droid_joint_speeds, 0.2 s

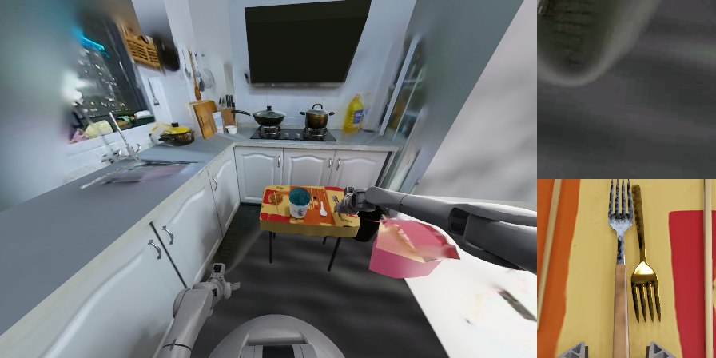R joints 10 -51 -81 -65 100 -24 -27, 740 -410 21, 63 -14 -76, -21 -98 0, 33. L joints 67 0 0 -102 1 55 1, 441 235 -182, 51 2 -86, 1 -100 -2, 119. Base. Camera 42 27 662, 86 -1 -51, -2 -100 -1

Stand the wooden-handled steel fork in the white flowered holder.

[-0.01, 0.04, -0.01, 0.07, -0.02, 0.01, 0.03, 0.71, 0.00, 0.00, 0.00, 0.00, 0.00, 0.00, 0.00, 0.01, 0.000, 0.000, 0.00]
